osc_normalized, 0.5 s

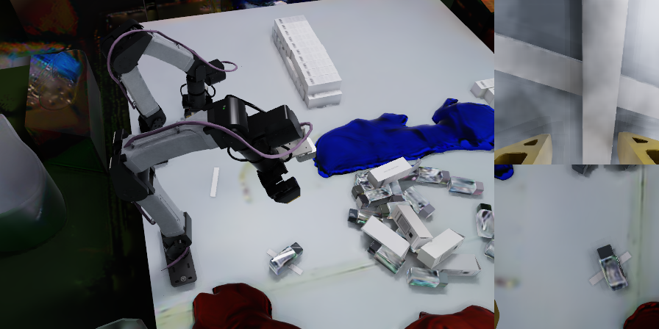R 276 -251 319, 48 0 -88, 3 -100 1, 94. L 170 263 17, -3 -2 -100, 96 -29 -2, 35. Camera 38 -748 1086, 18 58 -80, 96 -29 0

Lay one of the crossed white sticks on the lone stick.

[0.000, 0.000, 0.000, 0.000, 0.000, 0.000, -1.00, -0.020, -0.005, -0.030, 0.004, 0.013, -0.009, 0.33]
